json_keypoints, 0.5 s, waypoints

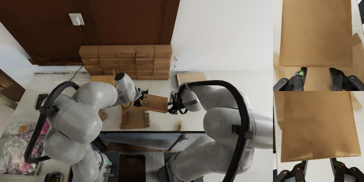R 379 -220 109, 13 61 -78, 98 -18 2, 52. L 414 -20 135, 0 -38 -92, -99 13 -6, 51. Camera -110 -6 1099, 55 2 -84, 1 -100 -2
{"right": {"points": [363.8, -293.6, 202.8, 344.0, -213.8, 108.3, 414.7, -226.9, 109.8]}, "left": {"points": [414.1, 26.3, 245.9, 379.2, -15.1, 133.0, 449.4, -24.6, 137.1]}}

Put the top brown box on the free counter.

{"right": {"points": [336.0, -387.7, 156.3, 316.9, -302.9, 66.1, 387.4, -314.9, 68.3]}, "left": {"points": [384.6, -88.6, 185.7, 347.5, -130.2, 73.7, 417.1, -142.0, 77.4]}}
